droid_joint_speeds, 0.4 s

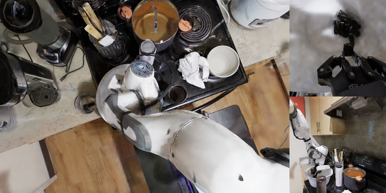R joints 14 11 10 -140 37 143 -98, 392 246 92, -21 34 -92, -98 -5 21, 28. Camera 351 167 916, 6 -3 -100, -37 -93 0

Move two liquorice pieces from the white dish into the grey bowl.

[-0.02, -0.16, -0.06, -0.07, -0.04, -0.09, 0.01, 1.00]
